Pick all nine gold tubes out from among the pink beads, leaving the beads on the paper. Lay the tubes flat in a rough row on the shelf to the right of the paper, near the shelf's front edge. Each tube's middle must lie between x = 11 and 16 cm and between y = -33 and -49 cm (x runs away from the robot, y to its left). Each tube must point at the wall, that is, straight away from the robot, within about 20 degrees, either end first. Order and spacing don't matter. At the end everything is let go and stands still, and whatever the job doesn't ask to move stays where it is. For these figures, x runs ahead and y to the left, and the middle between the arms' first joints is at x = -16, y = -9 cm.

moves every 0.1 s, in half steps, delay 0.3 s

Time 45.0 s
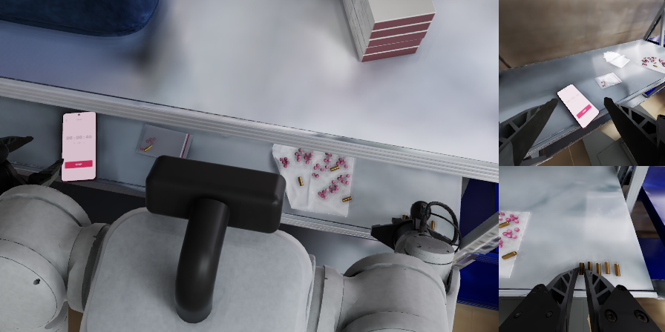C571 R578807332510583556598500482012e546724225 L403774355546559566582500443083e421726250

R500458500
R502468500
R502490498e509494494
hold
hold
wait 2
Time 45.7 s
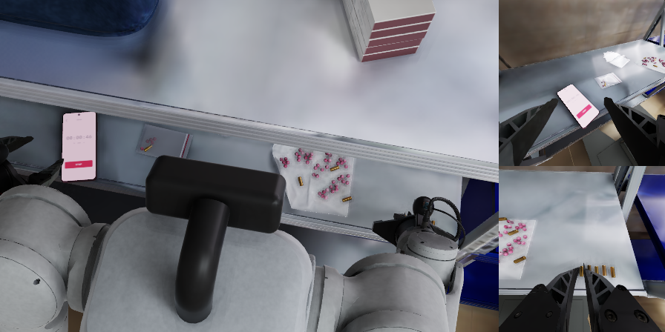C571 R578802332510582556598500482012e546723224 L403774355546559566582500443083e421726250

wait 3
R477502509500490500514
R452502516500480500514
R437502522500478500508
R432500527500478500500
R455498520500486502500
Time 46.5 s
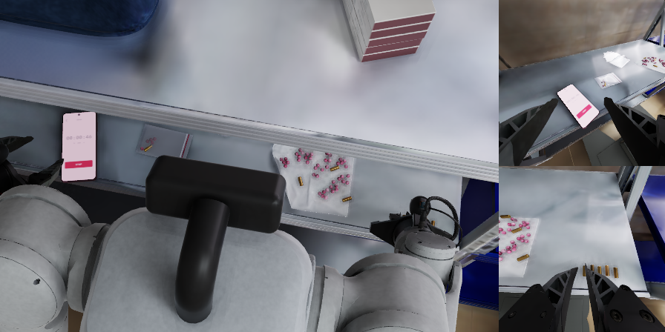C571 R574803332508583556599500486021e548723223 L403774355546559566582500443083e421726250

R463498516502486502500
R457498518502480500500
R453500518500476500500
R461500517500476500500
R470500513500478500500
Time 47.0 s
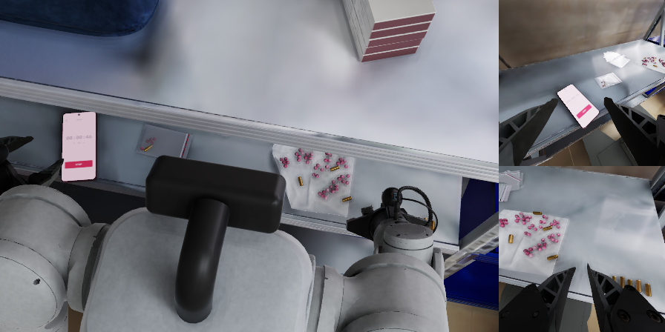C571 R561803337498583556600500503025e552723225 L403774355546559566582500443083e421726250

R474502512500478500500
R478502511500478500500
R481504508500476500500
R487504507500486500500
R493506506
